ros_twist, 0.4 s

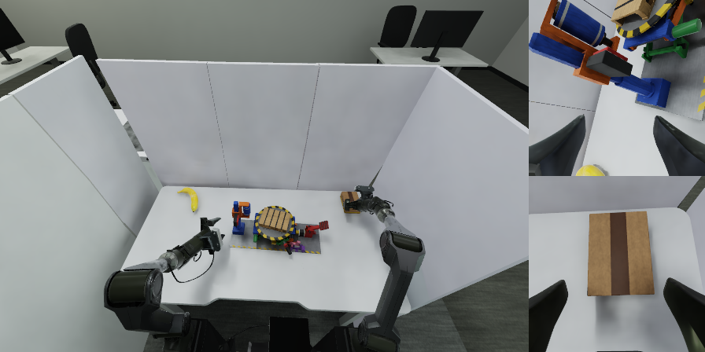R 545 -397 71, 58 3 -81, 1 -100 -3, 99. L 345 233 145, 80 -40 -45, -56 -22 -80, 69. Camera -95 19 944, 68 4 -73, 5 -100 0

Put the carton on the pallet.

right_twist: {linear: {x: -0.002, y: 0.005, z: 0.002}, angular: {x: -0.01, y: 0.01, z: 0.00}}
right_gripper: {position: 0.100}
left_twist: {linear: {x: 0.000, y: 0.000, z: 0.000}, angular: {x: 0.00, y: 0.00, z: 0.00}}
left_gripper: {position: 0.070}
